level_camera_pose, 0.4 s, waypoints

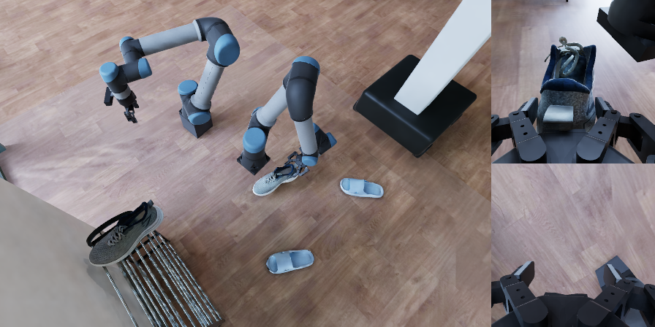R -542 1125 855, 4 100 0, -9 0 100, 85. L 251 1448 704, -72 60 -36, -48 -4 88, 68. Camera 1582, 0 89 46, 100 0 0
R365781464504600500491500600085 L563862426428560464452496588068

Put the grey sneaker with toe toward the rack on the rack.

L548839396435572475457493590028
